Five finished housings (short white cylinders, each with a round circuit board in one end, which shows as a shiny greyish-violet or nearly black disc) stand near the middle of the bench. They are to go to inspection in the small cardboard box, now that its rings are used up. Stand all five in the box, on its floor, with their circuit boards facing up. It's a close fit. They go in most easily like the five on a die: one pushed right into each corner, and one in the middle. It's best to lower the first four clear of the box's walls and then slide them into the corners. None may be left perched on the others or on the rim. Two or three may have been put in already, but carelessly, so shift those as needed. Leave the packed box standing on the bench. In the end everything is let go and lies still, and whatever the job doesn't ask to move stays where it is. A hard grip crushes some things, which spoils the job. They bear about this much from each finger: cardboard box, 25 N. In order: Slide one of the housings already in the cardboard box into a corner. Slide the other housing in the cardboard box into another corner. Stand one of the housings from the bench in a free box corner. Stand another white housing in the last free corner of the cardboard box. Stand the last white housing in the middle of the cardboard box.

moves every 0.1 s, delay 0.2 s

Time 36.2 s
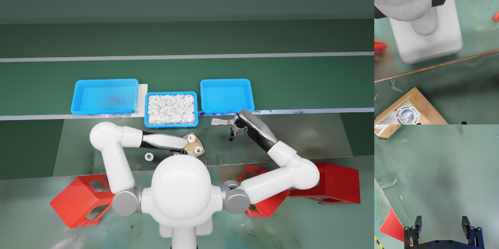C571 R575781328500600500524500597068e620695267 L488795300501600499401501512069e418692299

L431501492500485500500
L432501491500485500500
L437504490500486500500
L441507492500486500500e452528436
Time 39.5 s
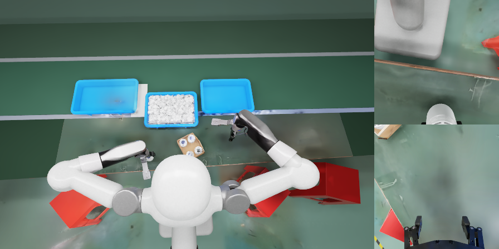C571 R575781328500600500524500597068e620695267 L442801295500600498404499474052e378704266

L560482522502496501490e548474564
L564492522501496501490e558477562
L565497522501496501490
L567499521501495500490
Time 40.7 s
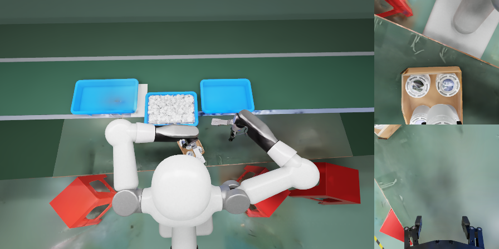C571 R575781328500600500524500597068e620695267 L508793313500600500412500452052e436696305

Le503495499
hold
hold
hold
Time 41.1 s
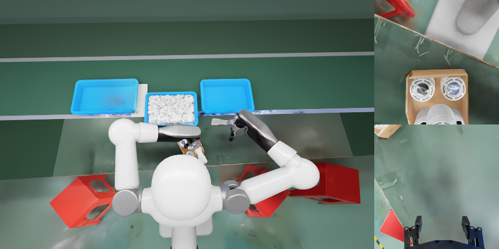C571 R575781328500600500524500597068e620695267 L510794313500600500412500452052e439696305

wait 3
L500507500
L500515500499499500490
L499522499
L500523499
L500524498
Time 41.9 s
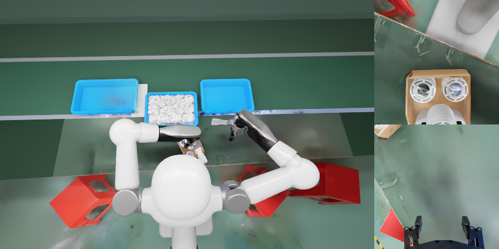C571 R575781328500600500524500597068e620695267 L510797314500600500413500451052e439698305

L500525499
L499522498
L499518498
L500510499500500500514
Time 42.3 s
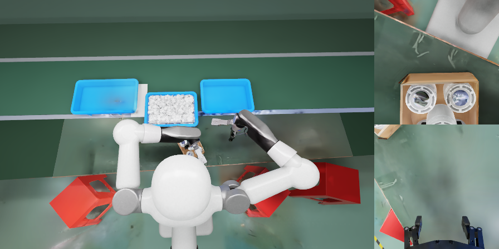C571 R575781328500600500524500597068e620695267 L511806314500600500413500451052e441703306

L500505499500500500505
hold
hold
hold
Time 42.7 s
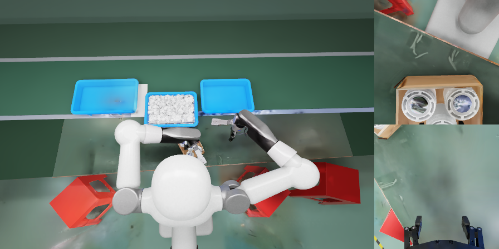C571 R575781328500600500524500597068e620695267 L511809314500600500413500451058e442705306

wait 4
L500490500
L500480500
L500463501
L499452501
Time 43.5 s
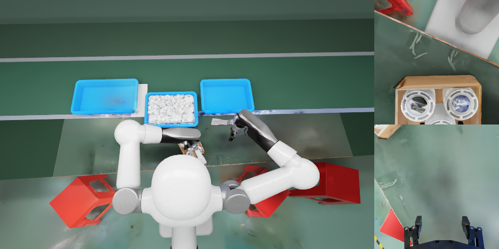C571 R575781328500600500524500597068e620695267 L510808314500600500413500451057e441704306

L480453501501500499513
L459460499501500500513
L460471499500500500509
L473479499
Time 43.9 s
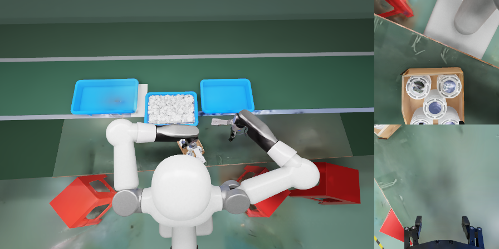C571 R575781328500600500524500597068e620695267 L505792313500600500413500452063e435694304

L487489499e490482491
L495495500e500486495
L498498501
hold
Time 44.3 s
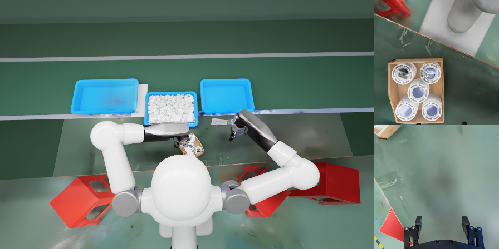C571 R575781328500600500524500597068e620695267 L496785313501600500413500451069e424688300

hold
hold
hold
hold
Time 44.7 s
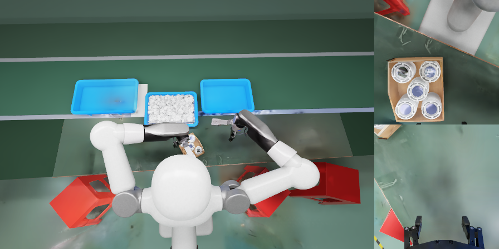C571 R575781328500600500524500597068e620695267 L495785314500600500413500451069e425686300

hold
hold
hold
hold
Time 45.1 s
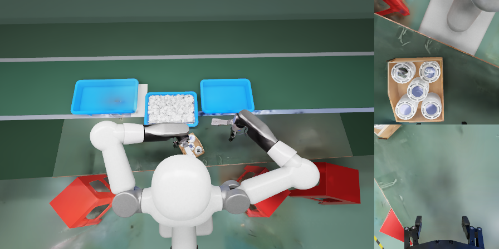C571 R575781328500600500524500597068e620695267 L495785313500600500412500452069e425686300

hold
hold
hold
hold
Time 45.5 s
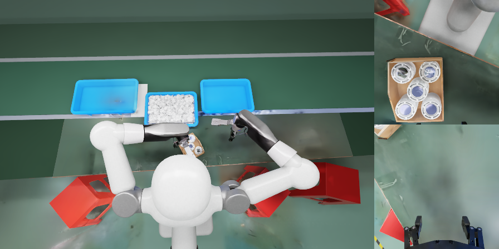C571 R575781328500600500524500597068e620695267 L495785313500600500412500452069e425686300

done
